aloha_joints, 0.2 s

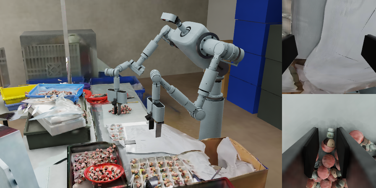R joints -5 85 -146 71 -146 92 7, 519 -156 19, 1 1 -100, 68 -74 0, 23. L joints -156 -89 102 -113 -7 132 -17, 456 407 134, 1 -1 -100, 1 -100 1, 88. Camera 999 1680 857, -32 -88 -34, -94 34 0
[-2.724, -1.554, 1.784, -1.973, -0.128, 2.297, -0.290, 1.00, -0.090, 1.486, -2.552, 1.247, -2.549, 1.598, 0.121, 0.26]

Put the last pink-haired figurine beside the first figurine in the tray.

[-2.724, -1.554, 1.784, -1.973, -0.128, 2.297, -0.290, 1.00, -0.091, 1.485, -2.553, 1.247, -2.549, 1.597, 0.114, 0.21]
